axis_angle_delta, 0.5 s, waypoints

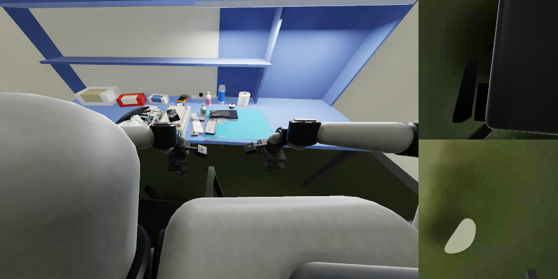R 360 -186 138, 4 -2 -100, 100 -1 4, 90. L 356 180 130, 2 1 -100, -100 0 -2, 89. Base. Camera 63 61 575, 70 0 -71, -1 -100 -1

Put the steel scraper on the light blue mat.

right gripper: 8.9
left gripper: 9.0
base: 2.4 -0.7 2.1
